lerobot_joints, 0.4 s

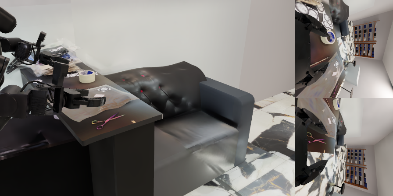R joints 26 -10 -51 -160 -33 58 37, 373 -319 494, 92 30 -26, 31 -95 1, 103. L joints 72 65 56 -154 78 15 21, 397 237 457, 85 -33 -40, -34 -94 5, 103. Camera 52 -1306 944, 43 80 -41, 88 -48 0
{"right_j1.pos": 26.0, "right_j2.pos": -10.1, "right_j3.pos": -50.7, "right_j4.pos": -160.1, "right_j5.pos": -33.2, "right_j6.pos": 57.7, "right_j7.pos": 36.8, "right_grip.pos": 100, "left_j1.pos": 72.2, "left_j2.pos": 64.5, "left_j3.pos": 56.3, "left_j4.pos": -153.5, "left_j5.pos": 78.2, "left_j6.pos": 15.4, "left_j7.pos": 21.3, "left_grip.pos": 100}

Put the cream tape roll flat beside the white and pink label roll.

{"right_j1.pos": 26.0, "right_j2.pos": -10.1, "right_j3.pos": -50.7, "right_j4.pos": -160.1, "right_j5.pos": -33.2, "right_j6.pos": 57.7, "right_j7.pos": 36.8, "right_grip.pos": 100, "left_j1.pos": 72.0, "left_j2.pos": 69.4, "left_j3.pos": 57.3, "left_j4.pos": -148.8, "left_j5.pos": 81.0, "left_j6.pos": 16.6, "left_j7.pos": 22.0, "left_grip.pos": 100}
